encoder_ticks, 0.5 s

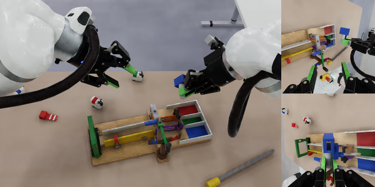R joints 13 -7 9 -128 49 133 -11, 502 -96 186, 10 62 -78, 10 -78 -61, 16. L joints -27 -16 4 -124 -41 126 -14, 476 86 287, 11 -65 -75, 19 -73 66, 58. Camera -13 47 836, 62 -1 -79, -2 -100 0
2194,1973,2151,595,2608,3561,1928,16,1741,1868,2093,643,1583,3478,1891,58

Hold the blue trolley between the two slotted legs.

2242,1948,2188,624,2692,3527,1973,0,1704,1941,2086,684,1538,3524,2027,58
